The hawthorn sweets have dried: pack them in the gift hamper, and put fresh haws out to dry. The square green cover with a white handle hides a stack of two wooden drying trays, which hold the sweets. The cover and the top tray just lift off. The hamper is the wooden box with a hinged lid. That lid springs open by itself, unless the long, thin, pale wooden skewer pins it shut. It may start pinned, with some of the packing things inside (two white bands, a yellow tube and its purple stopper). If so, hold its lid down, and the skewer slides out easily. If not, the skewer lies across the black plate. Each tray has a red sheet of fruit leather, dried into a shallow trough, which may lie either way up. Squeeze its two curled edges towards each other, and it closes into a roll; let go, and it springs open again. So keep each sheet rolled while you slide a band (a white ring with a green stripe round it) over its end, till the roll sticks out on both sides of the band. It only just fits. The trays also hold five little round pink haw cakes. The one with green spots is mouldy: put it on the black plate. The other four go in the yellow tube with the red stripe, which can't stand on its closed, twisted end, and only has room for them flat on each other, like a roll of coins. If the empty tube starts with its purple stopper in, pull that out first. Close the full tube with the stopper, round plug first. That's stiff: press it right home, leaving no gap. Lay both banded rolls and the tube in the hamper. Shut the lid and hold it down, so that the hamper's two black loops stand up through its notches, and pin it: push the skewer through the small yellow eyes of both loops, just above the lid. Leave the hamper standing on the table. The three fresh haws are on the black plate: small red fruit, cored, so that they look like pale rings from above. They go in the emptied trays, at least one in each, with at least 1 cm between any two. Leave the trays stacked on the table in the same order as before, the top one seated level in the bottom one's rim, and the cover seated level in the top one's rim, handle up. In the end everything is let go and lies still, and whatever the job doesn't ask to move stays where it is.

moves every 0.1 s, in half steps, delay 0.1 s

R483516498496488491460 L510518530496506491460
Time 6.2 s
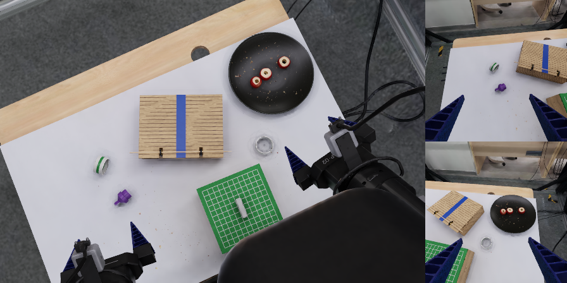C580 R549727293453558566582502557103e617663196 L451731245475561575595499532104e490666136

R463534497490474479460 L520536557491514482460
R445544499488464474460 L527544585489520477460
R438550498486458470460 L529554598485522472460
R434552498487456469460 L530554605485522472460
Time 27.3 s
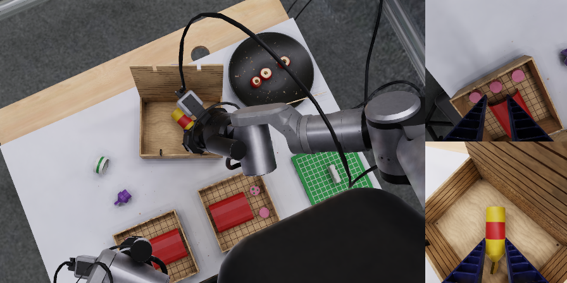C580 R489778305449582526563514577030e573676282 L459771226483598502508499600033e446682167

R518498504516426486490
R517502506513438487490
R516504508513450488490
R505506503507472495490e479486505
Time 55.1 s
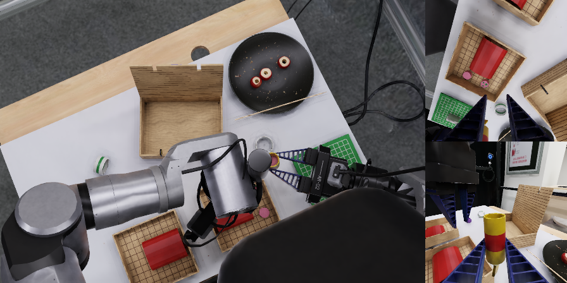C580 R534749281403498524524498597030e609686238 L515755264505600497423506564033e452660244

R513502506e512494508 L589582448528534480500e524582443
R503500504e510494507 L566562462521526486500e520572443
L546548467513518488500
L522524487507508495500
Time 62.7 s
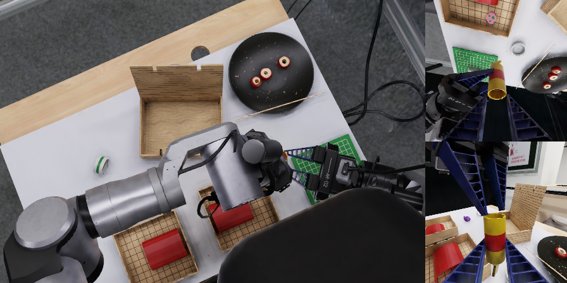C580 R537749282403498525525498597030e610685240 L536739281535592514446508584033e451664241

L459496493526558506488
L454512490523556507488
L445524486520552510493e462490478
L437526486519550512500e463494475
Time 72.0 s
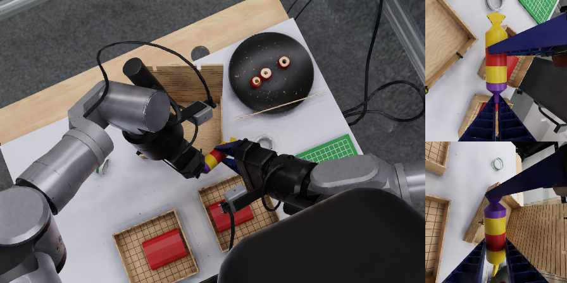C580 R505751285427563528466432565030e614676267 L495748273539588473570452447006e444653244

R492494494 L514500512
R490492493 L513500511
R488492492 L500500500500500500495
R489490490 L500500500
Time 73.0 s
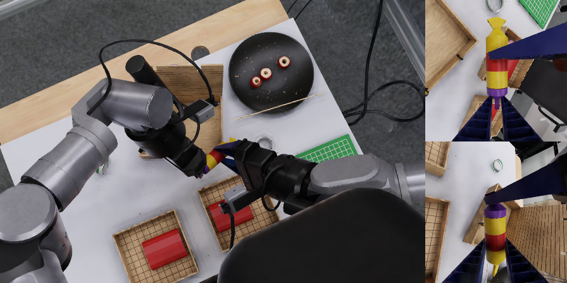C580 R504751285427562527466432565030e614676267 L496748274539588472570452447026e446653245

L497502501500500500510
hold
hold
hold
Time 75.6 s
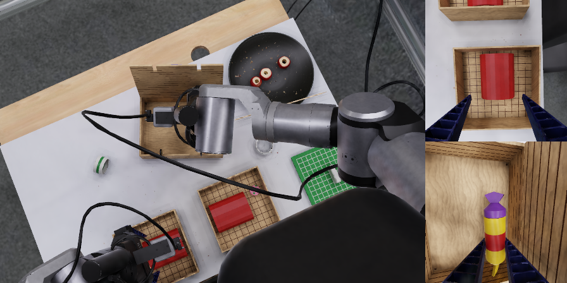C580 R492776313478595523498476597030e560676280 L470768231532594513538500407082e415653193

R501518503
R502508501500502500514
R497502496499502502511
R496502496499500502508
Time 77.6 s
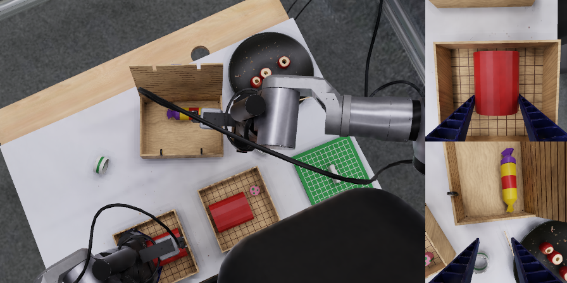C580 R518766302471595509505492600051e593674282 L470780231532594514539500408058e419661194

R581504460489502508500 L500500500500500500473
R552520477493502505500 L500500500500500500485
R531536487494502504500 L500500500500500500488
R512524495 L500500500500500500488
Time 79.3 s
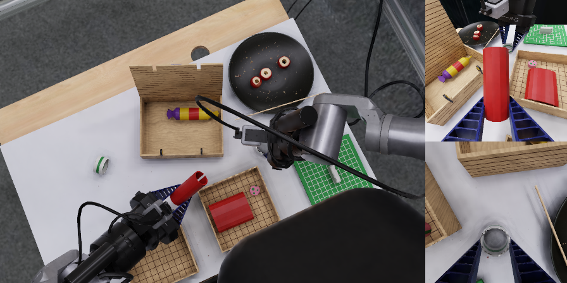C580 R534782294466594503508500600041e606676274 L489761268564543564566510426034e425668198

R502500501500500500488 L508502524508494493490
R503500499500500500488 L502504505
hold
hold
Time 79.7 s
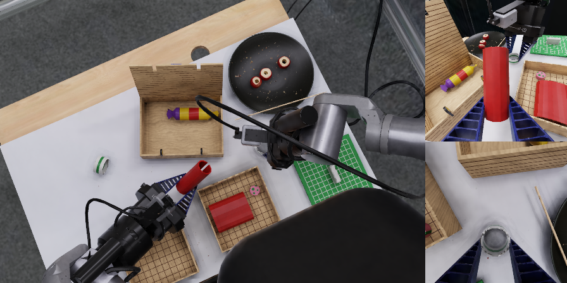C580 R534782294465594503508500600041e606675275 L491761272564536568569511429034e430673201

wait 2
R493462496495502506490
R479422492488504514490
R447400485487506522490
R422394472484506528490
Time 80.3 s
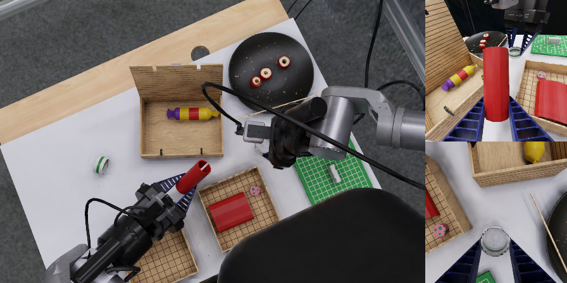C580 R531772292459591498510507599041e610672276 L491761272564536568569511429034e430673201

R410392466481504529490
R410392470482506527490
R411394469484506528490e496504500
R413398468484506528490e493510496
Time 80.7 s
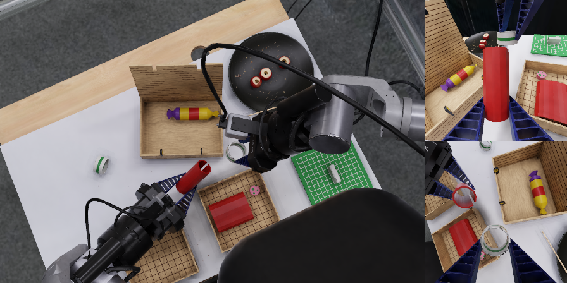C580 R513750285442580488512522597041e612669278 L491761272564536568569511429034e430673201

R432440470484506523490
R449480477489504517490
R474504485495502506490
R487508491
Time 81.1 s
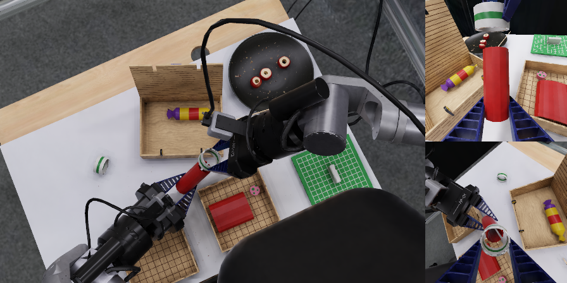C580 R501739279430570484511533594041e610671277 L491761273564536568569511429034e430673201

R495508497
hold
hold
hold
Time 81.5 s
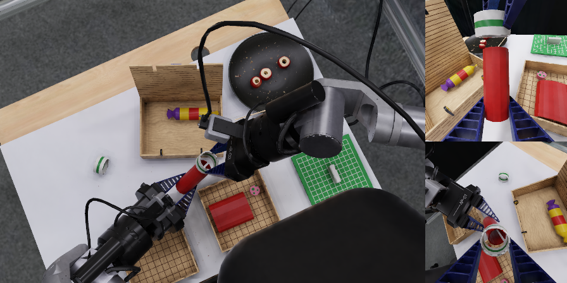C580 R500740278430570483511534594041e609672276 L491761273564536568569511429034e430673201

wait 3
R504506500498500504490
R508512502495500506490
R513516502494500504490
R510514503496502503490
R506508501
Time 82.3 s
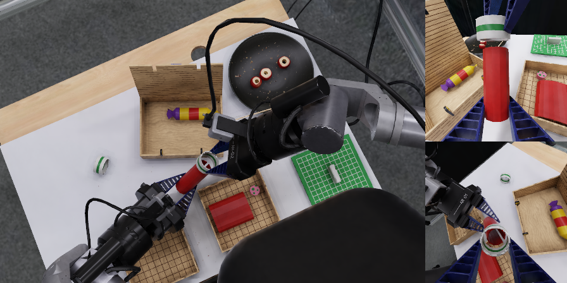C580 R500742279427566481509536593041e610672276 L491761273564536568569511429034e430673201

R507504499
R504502500
hold
hold
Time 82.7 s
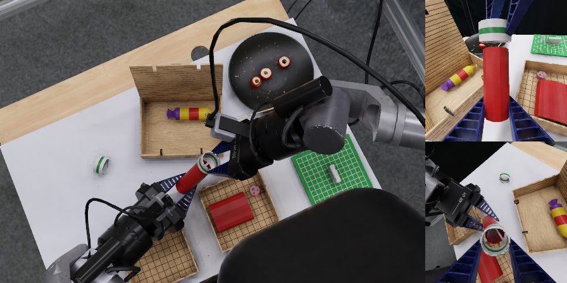C580 R501743279427566481509537593041e610672275 L491761273564536568569511429034e430673201

hold
R499504497
R496506496
R494508495
R493506496
R496504498
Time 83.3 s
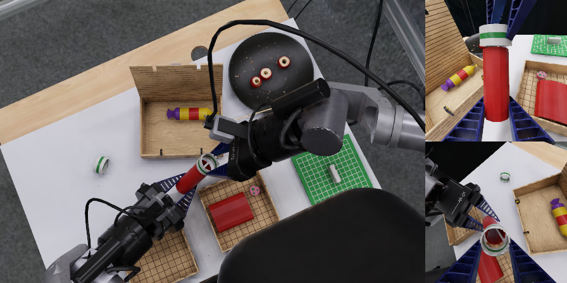C580 R500744278427566481510537592041e609673275 L491761273564536568569511429034e430673201

hold
R499504502
R501506503
R500506500
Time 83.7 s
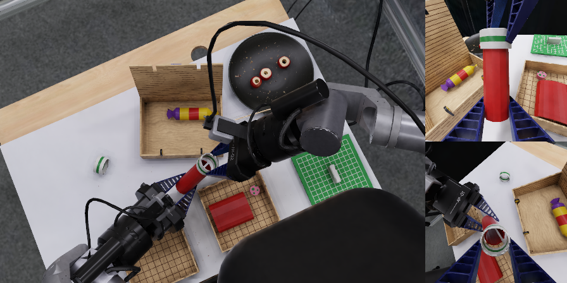C580 R500745278427566481510537593041e609674275 L491761272564537568569511429034e430673201

R498508499
R496508498497498501490
R497510496494498504490
R496508498487498512490
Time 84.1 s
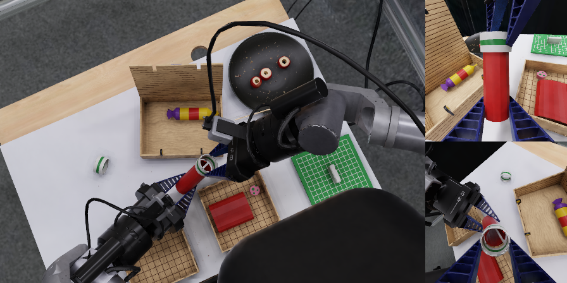C580 R499746278426565480508538592041e608674274 L491761272564537568569511429034e430673201

R496506498482498518490
R496508498484500514490
R495510497486500511490
R495506497488500510490
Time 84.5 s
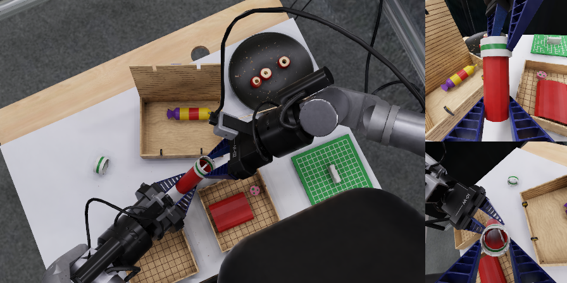C580 R498747277421554472501548588041e606677272 L491761273564536568569511429034e430673201

R498504499493500505490
hold
hold
hold
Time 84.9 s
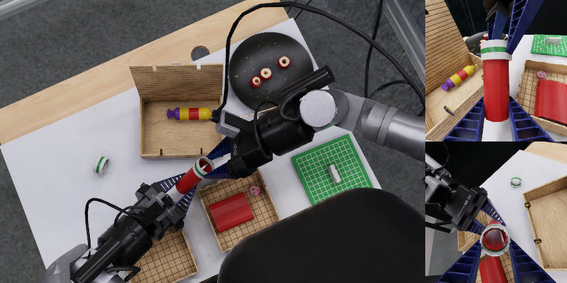C580 R498748276419550469499552586041e604679271 L491761273564536568569511429034e430673201

hold
R494506495
R487514489
R480522486
R477526484
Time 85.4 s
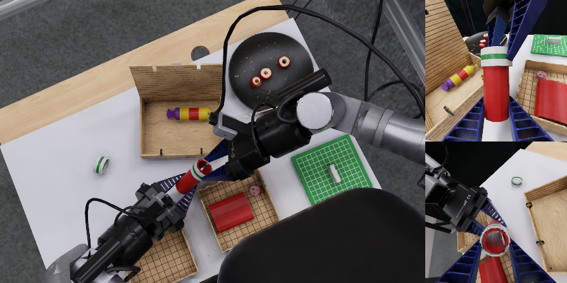C580 R496750275419550469499552585041e603680270 L491761273564536568569511429034e430673201

R482520487
R489514490
R495508497501500498517
R498502499500500500517
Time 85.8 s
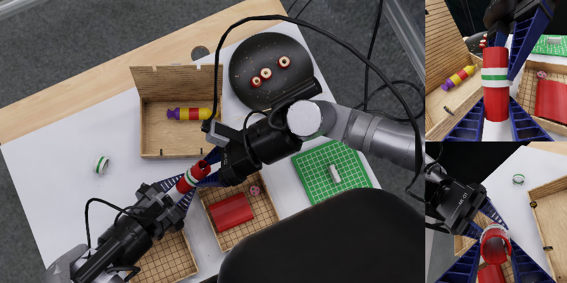C580 R493754273419550469500552585043e599682269 L491761273564536568569511429034e430673201

R500500500500502500512e500504491
hold
R498496499
R497496501
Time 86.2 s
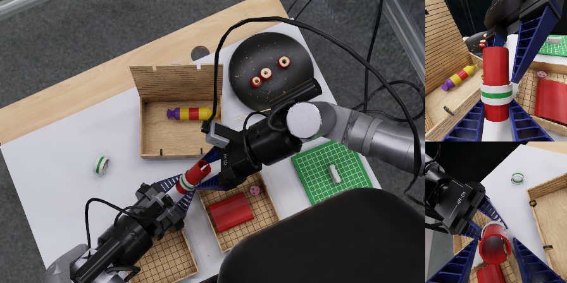C580 R493754272419550470500552585057e599682268 L491761273564537568569511429034e430673201

hold
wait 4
R522484509513488491500
R544468520527478482500
R562476506537468476500 L486498520484496501490
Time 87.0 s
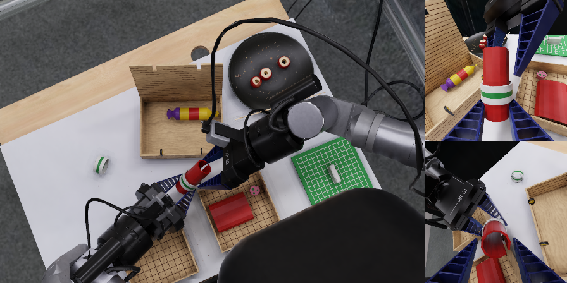C580 R497752274423556469499547588057e602680271 L491761273564536568569511429034e429673201

R573498479542462470500 L473498540469490504490
R581518455542460470524 L462488562469486509490
R581528445542460470524 L461486568473484509490
R578532443538464470514 L454484573477480511490
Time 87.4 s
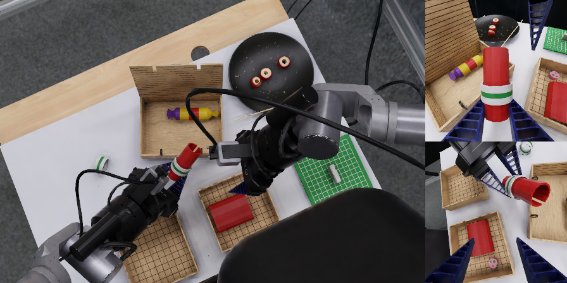C580 R513754271447581474482519596073e608671279 L485761281556553563575499434034e426667205

R571528448535468475500 L452490572475476514490
R555522458525476481500e505516476 L468494555481478511490
R539516463516482486500 L484502532488480505490
R519508480508490493500 L486512520487480504490
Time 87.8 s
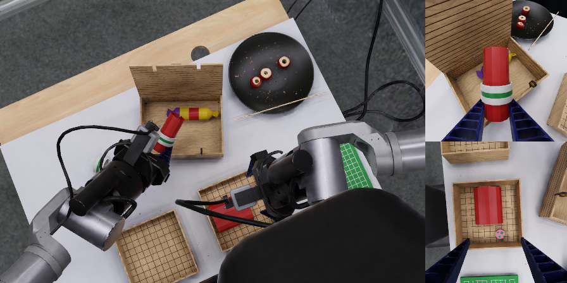C580 R526759263466593486464501593081e609672276 L476760294541567561585497447034e427668206

R506502487 L484510523487480504490
L487526521480470508490
L487550513472458511490
L496562504470450510490
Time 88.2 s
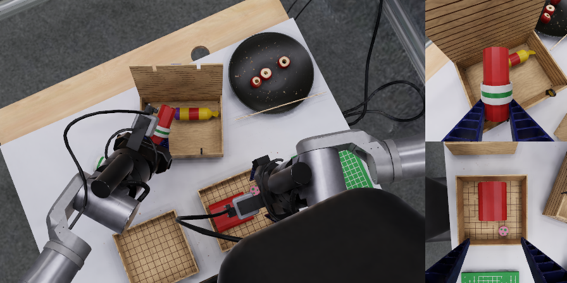C580 R528760262468594487462499592081e609673275 L473765298525578558594497465034e436677205

L494572499470446512490
L498562495472442515490
L496544496475438519490
L501524498486464511490
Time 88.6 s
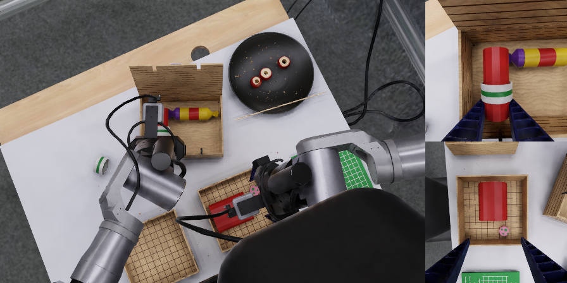C580 R528760261468594487461500592081e609673275 L472778298494589544600504507034e454686212

L499516497495492502490
L490510497499498502514
L497504501500500500513
L502500501500500500509e493496505
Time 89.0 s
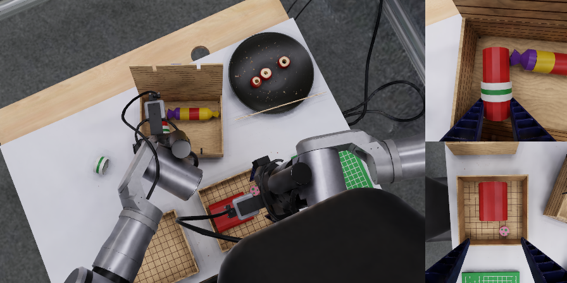C580 R528760261469594487461500592081e609673275 L472780298487591540598507516041e461687217

hold
hold
hold
hold
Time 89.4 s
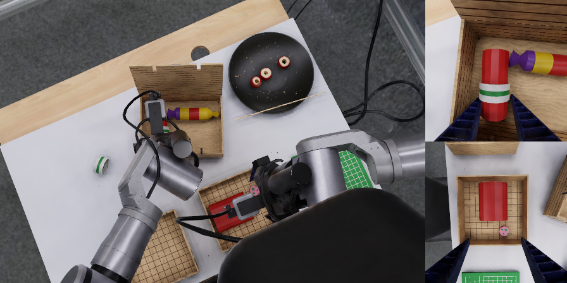C580 R528760261469594487461500592081e608674275 L472780298487591540598507516046e460686217

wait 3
R477520488 L500460500
R454542477 L500420500
R455542478 L487414498503490499508
R467534486 L472428488505478498508
R482518496 L450464479507458499500
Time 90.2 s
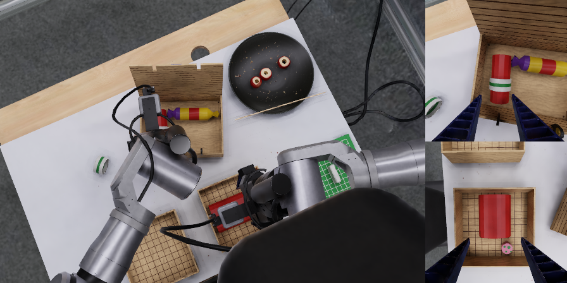C580 R520767257469594487461500592081e602679272 L470766297484591539597507522051e456686215

R496504500 L438494476507442499500
L434514467504438500500
L431518468506438501500
L428520464506438501500e505504494
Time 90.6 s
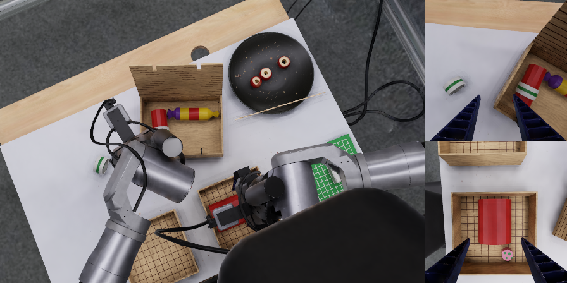C580 R519768257469594487461500592081e600680272 L456764292469588535580505560053e456688210

L427518463505438498500e502500501
L427516468504442500500
L434514471506444501500
L454514475504458502500
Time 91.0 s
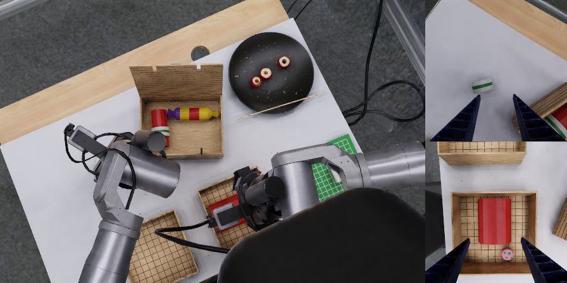C580 R519768257469594487461500592081e600680272 L441768286456587522546501589053e457688210

L467510481502472501500
L486506493501486498500e489494508
L495502497e486494506
L496500498
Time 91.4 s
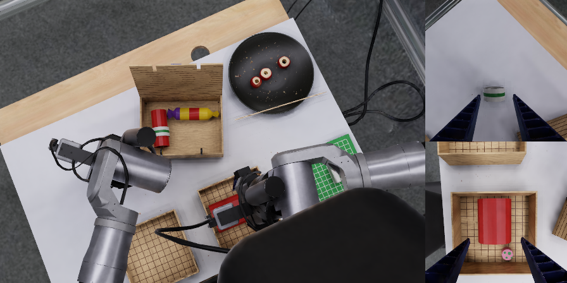C580 R519768257469594487461500592081e600680272 L436769283453587515529499596053e458688211

hold
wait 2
R501516498 L499514497
R502532496 L499528497
R504548493 L500540496
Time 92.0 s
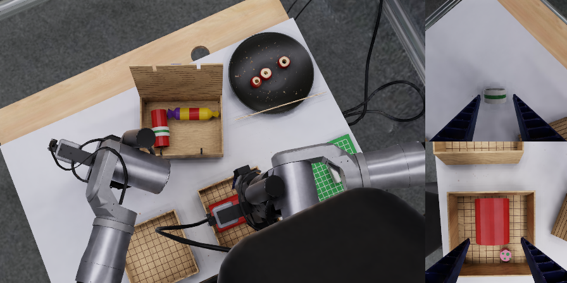C580 R518770258468594488462499592081e599681271 L435771282453587515529499596053e457688212

R504556493 L503546499
R504544496 L501536498
R504530493 L501524498e496492518
R501514494498500499460 L500510500499502502476e490492511
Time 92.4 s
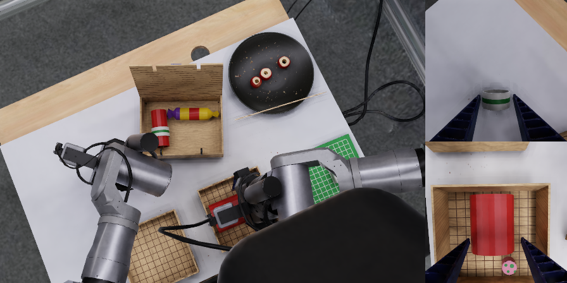C580 R519779258468594488462499592081e597682269 L436779282453587515529499596053e459687214

R501506494498500499460 L496502500498504504476
R500502496500500500460 L499500502500500500487
R498500495500500500471 L499500502500500500488
R499500493497500501483 L499500502500500500488
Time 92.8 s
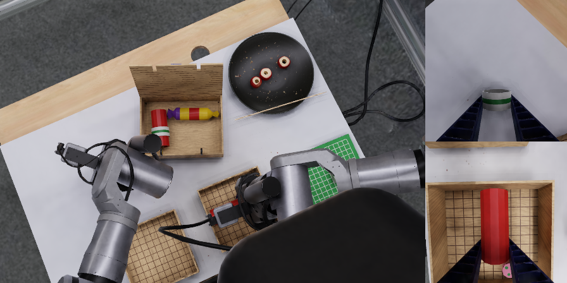C580 R519780258469594488462499592036e597683269 L435780282452587515530500595042e458687215

R499500493497500501487 L500500500500500500488
R500500496500500500487
R501500498500500500487
R500500496
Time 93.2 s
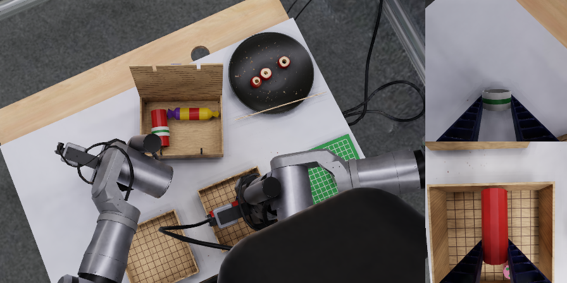C580 R519780257468594487462500593034e598683268 L435780282452587515530500595042e458686215

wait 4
R498474504507494513490 L506474501497514492490
R494446508513488527490 L512446499495530484490
R488444528515484537490 L530440495496540478490
R477452546519482543490 L556450490494546472490
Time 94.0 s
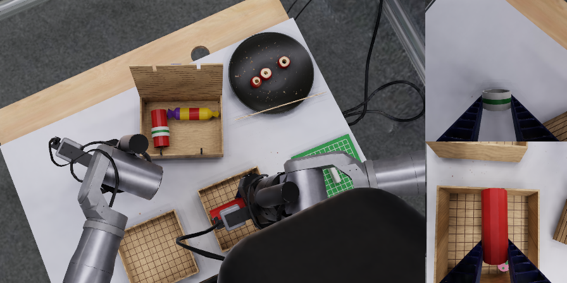C580 R517773259456589491458488590034e604680269 L438773282462591518544500590042e452686210

R477460569523482543490 L572456487492548471490
R473462572521482542490 L575454484493546474490
R476464580521482542490 L579456481493546474490
R474466579521482542490 L579456481492548471490
